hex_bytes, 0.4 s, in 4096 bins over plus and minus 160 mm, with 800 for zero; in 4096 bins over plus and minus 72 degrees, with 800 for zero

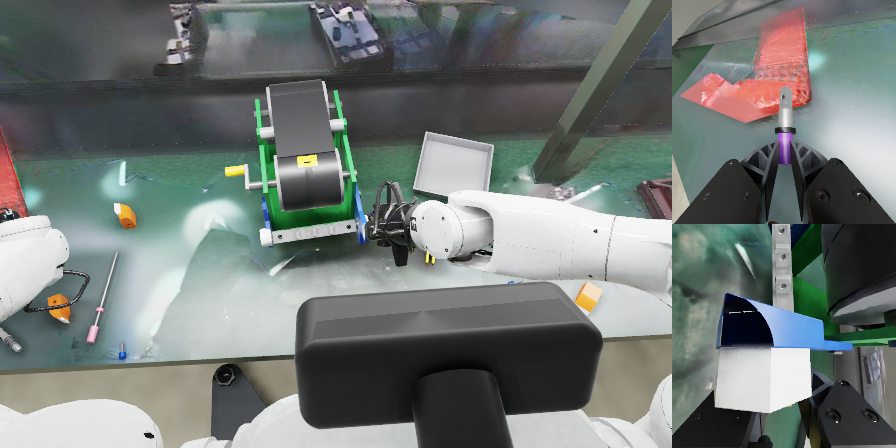R 78 790 461, -45 76 48, -12 -58 81, 16. L -617 818 397, -60 73 32, 76 40 51, 16. Camera 872, 0 87 50, 100 0 0

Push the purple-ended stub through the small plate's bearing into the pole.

800800800800800800FFF8E38977B38689429FCFFF
